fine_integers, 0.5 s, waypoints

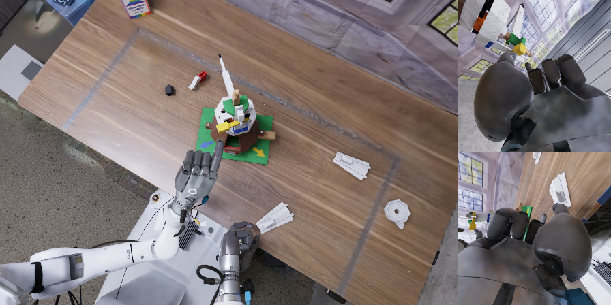R 323 -214 63, 75 -46 -47, -53 -85 -3, 24, tips -36 -149 236, -34 -180 237, -13 -152 139, 9 -147 136, 26 -157 126. L 472 -21 249, 99 16 1, -1 0 100, 26, tips -35 141 237, -35 175 237, -12 143 142, 9 141 144, 23 151 131. Camera 318 -134 956, 20 11 -97, 48 -88 0
32320,-21441,6255,23915,-7170,14439,2411,-3565,-14929,23614,-3355,-18047,23727,-1345,-15179,13915,875,-14719,13611,2632,-15699,12574,47228,-2140,24857,11205,13171,13356,2629,-3535,14078,23739,-3455,17464,23672,-1184,14347,14231,923,14143,14383,2331,15098,13136

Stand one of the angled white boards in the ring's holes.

31754,-21843,5185,23741,-6575,14506,2668,-3522,-15015,23585,-3326,-17960,23698,-1347,-15182,13912,874,-14719,13611,2632,-15699,12574,47239,-2133,24867,11211,13167,13359,2903,-3512,14143,23713,-3435,17396,23648,-1186,14351,14226,923,14143,14383,2331,15098,13136
